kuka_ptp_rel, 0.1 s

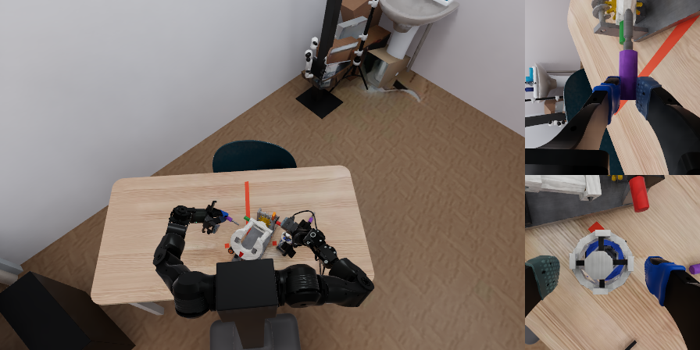R joints 1 62 -23 107 45 17 -37, 242 -161 134, 35 35 -87, 72 -70 1, 74. L joints -48 -29 50 40 57 -4 -69, 353 90 139, 17 -85 -49, -40 40 -83, 15. Camera -162 -38 1334, 50 -3 -86, -8 -100 -1

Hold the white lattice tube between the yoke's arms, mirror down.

R: PTP_REL {A1 0.35, A2 -0.49, A3 -0.32, A4 -0.46, A5 -0.33, A6 0.19, A7 0.01}
L: GRIP(0.0)
